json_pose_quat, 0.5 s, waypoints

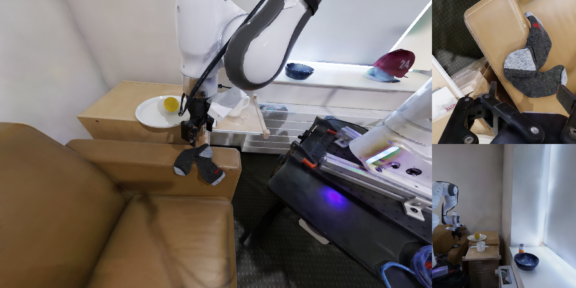R 431 356 92, 0 -1 -100, -22 98 -1, 88. Camera 160 571 421, 48 -51 -72, -69 -72 6
{"arm": {"position": [0.431, 0.356, 0.092], "rotation": [0.002, -0.110, 0.994, -0.004], "gripper": 0.088}}

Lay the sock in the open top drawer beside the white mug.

{"arm": {"position": [0.433, 0.359, 0.025], "rotation": [0.000, -0.110, 0.994, -0.001]}}
